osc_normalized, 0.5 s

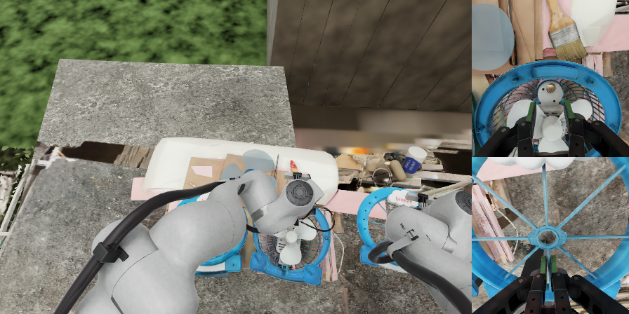R 347 -483 224, -1 0 -100, -18 -98 0, 4. L 440 -145 180, 19 -11 -98, -7 -99 10, 40. Camera 76 32 1209, 49 3 -87, 6 -100 0

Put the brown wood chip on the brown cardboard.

[0.000, 0.000, 0.000, 0.000, 0.000, 0.000, 1.00, 0.042, -0.031, -0.181, 0.027, 0.007, -0.012, 0.06]
